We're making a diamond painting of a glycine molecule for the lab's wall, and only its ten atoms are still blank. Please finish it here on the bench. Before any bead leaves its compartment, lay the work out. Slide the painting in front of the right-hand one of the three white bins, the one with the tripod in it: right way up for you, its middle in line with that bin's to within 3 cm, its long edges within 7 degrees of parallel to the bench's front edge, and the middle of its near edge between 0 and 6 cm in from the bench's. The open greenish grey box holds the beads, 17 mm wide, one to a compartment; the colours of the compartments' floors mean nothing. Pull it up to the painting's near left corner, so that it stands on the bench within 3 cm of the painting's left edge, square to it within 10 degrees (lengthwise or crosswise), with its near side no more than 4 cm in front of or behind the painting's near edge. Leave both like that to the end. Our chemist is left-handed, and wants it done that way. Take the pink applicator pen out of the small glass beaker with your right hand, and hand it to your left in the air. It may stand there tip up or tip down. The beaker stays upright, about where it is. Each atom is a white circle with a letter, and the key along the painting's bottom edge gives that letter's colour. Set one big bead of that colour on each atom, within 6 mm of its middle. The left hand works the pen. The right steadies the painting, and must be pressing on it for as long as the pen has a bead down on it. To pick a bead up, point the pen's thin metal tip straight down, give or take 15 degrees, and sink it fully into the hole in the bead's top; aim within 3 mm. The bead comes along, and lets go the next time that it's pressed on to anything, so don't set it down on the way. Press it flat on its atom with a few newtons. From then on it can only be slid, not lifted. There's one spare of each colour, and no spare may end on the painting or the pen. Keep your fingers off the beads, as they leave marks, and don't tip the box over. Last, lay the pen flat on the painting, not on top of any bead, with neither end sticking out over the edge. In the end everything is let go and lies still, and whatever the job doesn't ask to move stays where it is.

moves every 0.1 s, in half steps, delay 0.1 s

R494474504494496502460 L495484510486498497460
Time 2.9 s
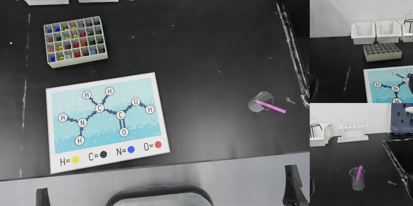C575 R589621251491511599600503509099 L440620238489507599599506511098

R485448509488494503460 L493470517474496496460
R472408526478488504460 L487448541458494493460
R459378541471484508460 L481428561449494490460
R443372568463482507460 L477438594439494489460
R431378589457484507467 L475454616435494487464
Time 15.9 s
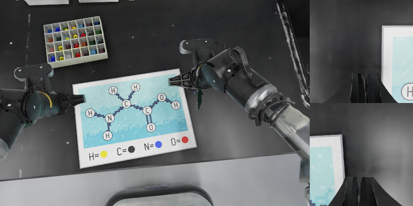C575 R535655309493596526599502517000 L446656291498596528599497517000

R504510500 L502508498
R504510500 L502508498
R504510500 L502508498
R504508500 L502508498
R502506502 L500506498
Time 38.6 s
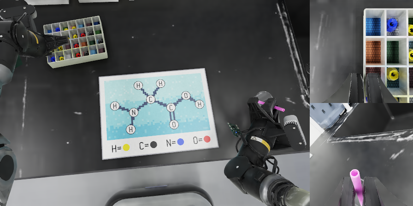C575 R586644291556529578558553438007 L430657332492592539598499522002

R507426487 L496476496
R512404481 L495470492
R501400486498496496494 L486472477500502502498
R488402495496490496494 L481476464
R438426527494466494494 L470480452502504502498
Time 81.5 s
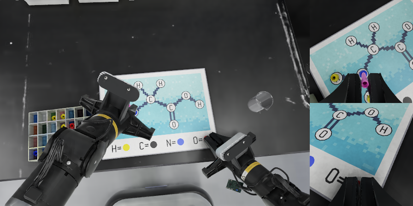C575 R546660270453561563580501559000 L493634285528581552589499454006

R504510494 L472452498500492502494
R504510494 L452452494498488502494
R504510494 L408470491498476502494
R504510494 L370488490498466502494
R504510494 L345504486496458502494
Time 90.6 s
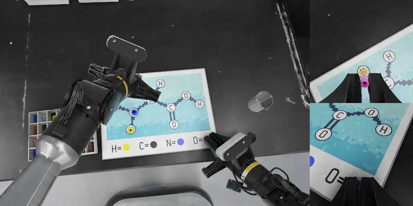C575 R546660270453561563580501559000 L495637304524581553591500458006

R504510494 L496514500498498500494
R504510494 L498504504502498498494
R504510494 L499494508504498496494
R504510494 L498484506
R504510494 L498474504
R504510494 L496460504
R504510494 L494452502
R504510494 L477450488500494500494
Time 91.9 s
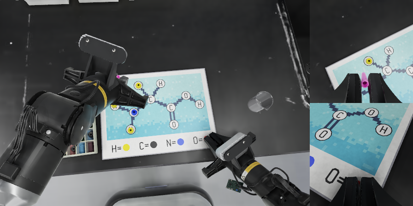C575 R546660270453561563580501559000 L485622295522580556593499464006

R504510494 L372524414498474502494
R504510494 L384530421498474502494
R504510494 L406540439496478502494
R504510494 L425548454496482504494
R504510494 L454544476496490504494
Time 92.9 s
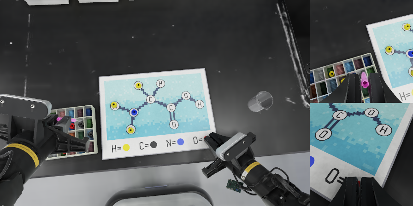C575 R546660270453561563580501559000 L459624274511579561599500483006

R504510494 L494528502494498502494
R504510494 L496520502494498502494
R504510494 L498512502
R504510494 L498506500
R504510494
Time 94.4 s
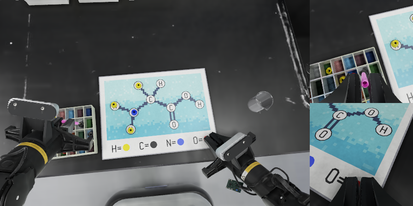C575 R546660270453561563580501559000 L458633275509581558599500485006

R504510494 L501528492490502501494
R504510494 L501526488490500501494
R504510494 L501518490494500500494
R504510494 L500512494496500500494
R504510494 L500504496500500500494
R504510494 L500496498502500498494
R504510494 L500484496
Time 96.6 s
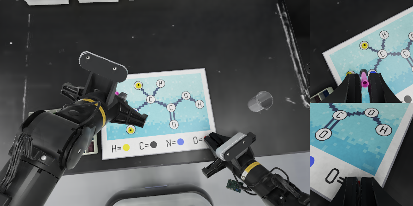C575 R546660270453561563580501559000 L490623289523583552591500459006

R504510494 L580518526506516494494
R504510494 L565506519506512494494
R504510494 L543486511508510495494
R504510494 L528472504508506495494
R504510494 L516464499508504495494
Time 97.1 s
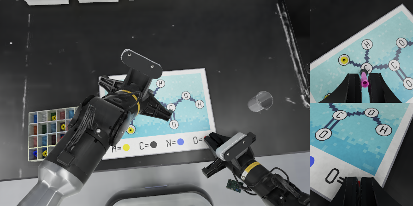C575 R546660270453561563580501559000 L502633294527583549587500451006

R504510494 L514462499506504494494
R504510494 L512462499506504494494
R504510494 L512464497506504494494
R504510494 L508470495506502496494
R504510494 L506478496
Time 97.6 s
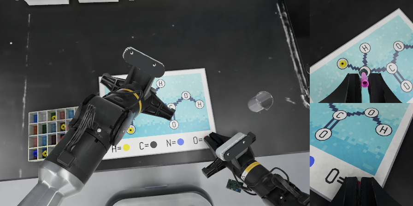C575 R546660270453561563580501559000 L504631294529582550587500450006

R504510494 L502486498
R504510494 L500494500
R504510494
R504510494
R504510494
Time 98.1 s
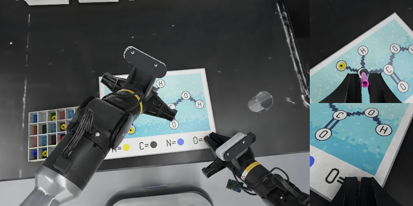C575 R546660270453561563580501559000 L505628294530581551586500450006

R504510494 L498508504
R504510494 L495518508
R504510494 L497526508
R504510494 L497534508
R504510494 L496542504
R504510494 L494542502
R504510494 L494538502
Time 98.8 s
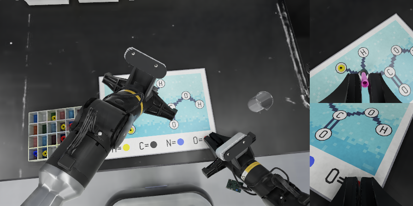C575 R546660270453561563580501559000 L505631295530580552586500450006

R504510494 L494536502
R504510494 L492542497494498502494
R504510494 L491548491490498503494
R504510494 L489552487488500505494
R504510494 L487552485485500507494
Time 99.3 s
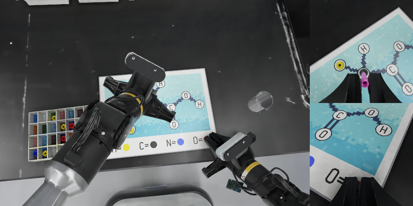C575 R546660270453561563580501559000 L504635294529581551587500450006

R504510494 L485552483485500507494
R504510494 L484556479481500509494
R504510494 L487546483485500507494
R504510494 L491534489490498503494
R504510494 L492524493494498502494
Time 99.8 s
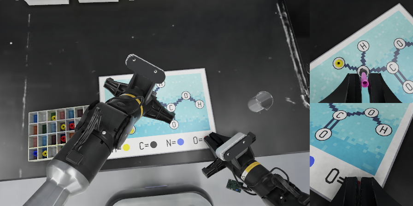C575 R546660270453561563580501559000 L504637294529582550586500449006

R504510494 L494516500498498500494
R504510494 L496506504500498498494
R504510494 L500496506502498498494
R504510494 L498484506
R504510494 L498474504
R504510494 L496460502
R504510494 L494454500
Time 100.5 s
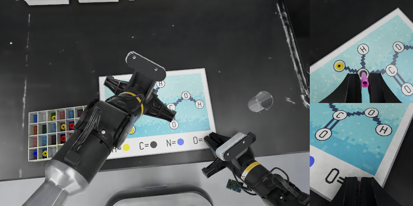C575 R546660270453561563580501559000 L505634295530581551586500450006

R504510494 L473450492500494500494
R504510494 L453450484500490500494
R504510494 L408470471498480502494
R504510494 L371494458496470502494
R504510494 L344516446494464504494
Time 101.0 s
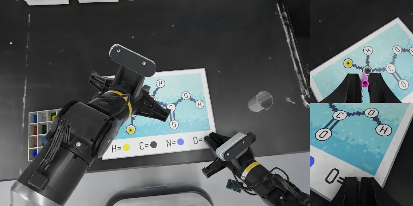C575 R546660270453561563580501559000 L497622291528579555589499455006

R504510494 L338522443494462504494
R504510494 L338520445496462502494
R504510494 L340520448496462502494
R504510494 L357528451496466502494
R504510494 L373536456496468502494
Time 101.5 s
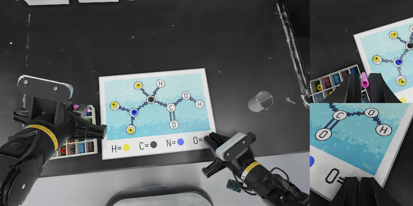C575 R546660270453561563580501559000 L464621279512579560598499481006

R504510494 L402544466494474502494
R504510494 L424546474494478502494
R504510494 L457540487494488500494
R504510494 L478532494494494500494
R504510494 L492528499492498499494
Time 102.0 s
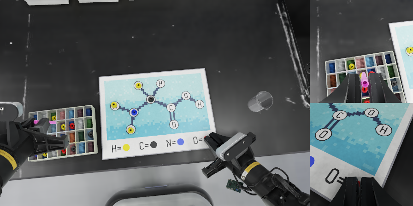C575 R546660270453561563580501559000 L447624273502579561600500497006

R504510494 L496528500492498499494
R504510494 L496528500492500499494
R504510494 L496528500492500499494
R504510494 L498526502492500499494
R504510494 L498520502
R504510494 L500512500
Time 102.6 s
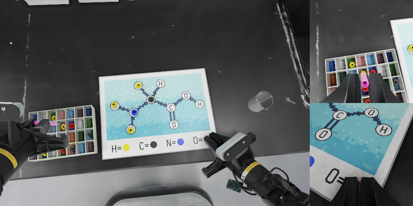C575 R546660270453561563580501559000 L447626273502580559600500497006

R504510494 L500506500
R504510494
R504510494
R504510494
R504510494
R504510494 L500508500
R504510494 L502518500502500500494
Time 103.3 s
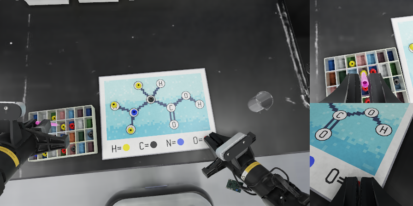C575 R546660270453561563580501559000 L447628273502581559600500497006

R504510494 L502524500
R504510494 L500526500
R504510494 L500526502
R504510494 L500524502
R504510494 L500528498498500500494
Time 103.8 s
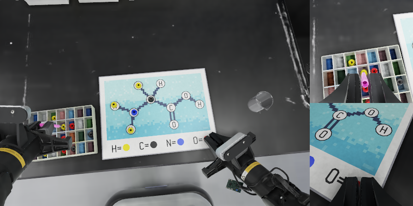C575 R546660270453561563580501559000 L447633273502581559600500497006

R504510494 L500530494494500500494
R504510494 L501526492492500499494
R504510494 L501524490490500501494
R504510494 L501518492494500502494
R504510494 L500510494496500500494
R504510494 L500504498500500500494
R504510494 L500496500502500500494
R504510494 L500484498
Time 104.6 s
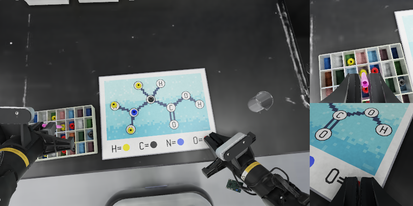C575 R546660270453561563580501559000 L447635273502581559600499497006

R504510494 L500472498
R504510494 L500456498
R504510494 L500442500
R504510494 L500432500
R504510494 L498426498
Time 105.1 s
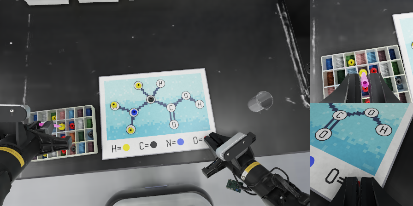C575 R546660270453561563580501559000 L447630273502581559600499497006

R504510494 L508422503502502500494
R504510494 L518418505502504500494
R504510494 L554442522502514502494
R504510494 L585466539502520500494
R504510494 L612486553500528502494
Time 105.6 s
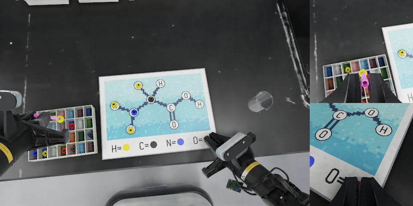C575 R546660270453561563580501559000 L452618276505580559600499492006

R504510494 L624494562500530502494
R504510494 L631490566504532500494
R504510494 L633488566504532500494
R504510494 L635486569506532498494
R504510494 L637484567506532498494
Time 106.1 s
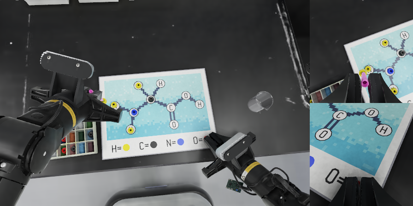C575 R546660270453561563580501559000 L478620289517582555596499471006

R504510494 L632492560506528498494
R504510494 L624500554506526498494
R504510494 L607502542506520498494
R504510494 L593496537506516496494
R504510494 L572484528508512497494
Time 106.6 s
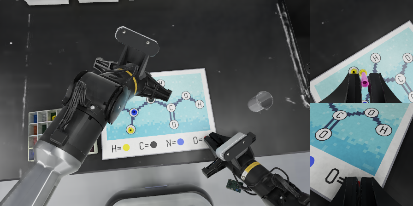C575 R546660270453561563580501559000 L502628303526582550589500454006

R504510494 L559472521508510495494
R504510494 L535460509508506495494
R504510494 L520452500508504495494
R504510494 L510448495508502495494
R504510494 L509446493508502497494
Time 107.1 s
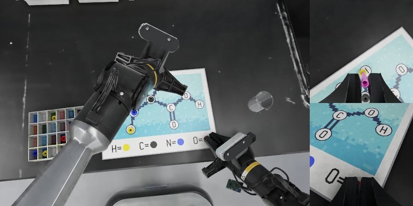C575 R546660270453561563580501559000 L510632307528583549587499451006

R504510494 L508446495508502497494
R504510494 L509446493508502495494
R504510494 L504452494508502497494
R504510494 L502464496506500496494
R504510494 L500480498
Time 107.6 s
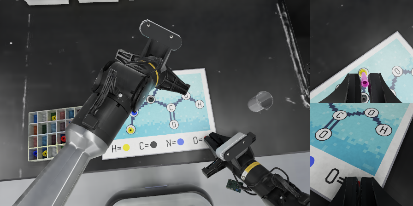C575 R546660270453561563580501559000 L511627307530581551587499450006

R504510494 L500494500
R504510494
R504510494
R504510494
R504510494 L498514504
R504510494 L497528508
R504510494 L499542508
R504510494 L498554506
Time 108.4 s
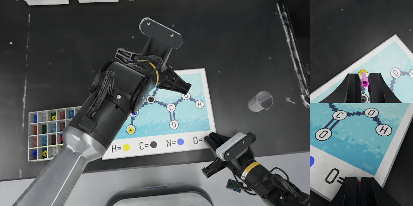C575 R546660270453561563580501559000 L512626307531580552587499450006

R504510494 L498554504
R504510494 L498546504
R504510494 L498538504
R504510494 L498532502
R504510494 L496540498496500502494
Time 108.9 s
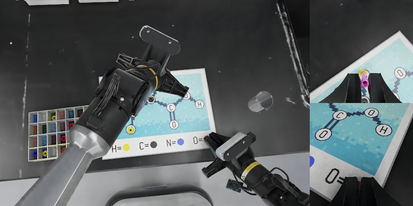C575 R546660270453561563580501559000 L511632307530580552587500450006

R504510494 L494548494494500504494
R504510494 L493554489490500505494
R504510494 L491554487487500507494
R504510494 L489554483485500507494
R504510494 L488560479483500509494
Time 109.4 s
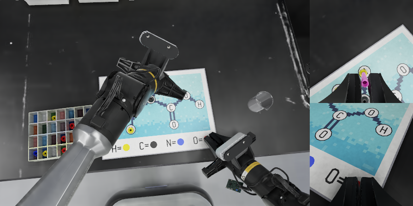C575 R546660270453561563580501559000 L511637306529581551587500450006

R504510494 L491548485487500507494
R504510494 L493536489492500505494
R504510494 L496524494496500502494
R504510494 L498514500498500500494
R504510494 L500504502502500500494
R504510494 L502494506504500498494
R504510494 L502482506
R504510494 L502472504
R504510494 L500458502
R504510494 L498452500
R504510494 L483446491500496500494
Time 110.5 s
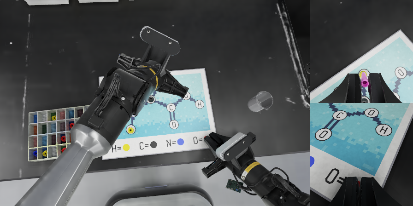C575 R546660270453561563580501559000 L512632307530580552587500450006

R504510494 L467444481
R504510494 L429464462500486500494
R504510494 L396488448500480502494
R504510494 L366510438498474502494
R504510494 L359518435498472502494
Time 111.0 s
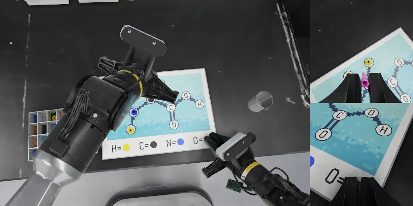C575 R546660270453561563580501559000 L501622299527580554589500455006

R504510494 L359518435498472502494
R504510494 L361518433498472502494
R504510494 L363522435498472502494
R504510494 L365526435496472502494
R504510494 L380536443496474502494
